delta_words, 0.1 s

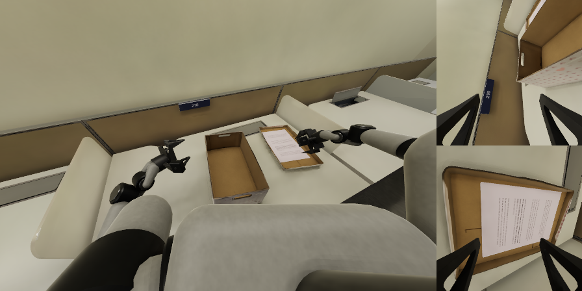R 470 501 487, -23 89 39, -24 -44 86, 85. L -145 396 355, 65 16 74, 16 93 -34, 84. Base. Camera 642, 0 72 69, 100 0 0

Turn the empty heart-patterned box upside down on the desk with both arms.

R left 9 up 6 near 7 tipaway 3 ccw 2 tipleft 2 open 1 L right 4 down 2 near 4 tipaway 1 cw 1 tipleft 1 B500500500
